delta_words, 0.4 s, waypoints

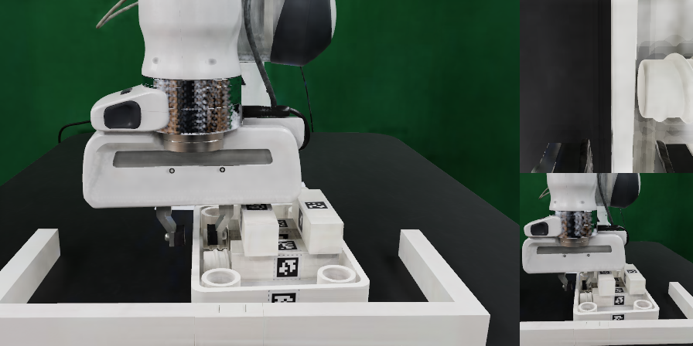R -58 203 485, 1 100 2, 99 -1 11, 22. Camera 239, 1 28 96, 100 -2 0

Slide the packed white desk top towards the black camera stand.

R near 2 tipnear 1 close 1
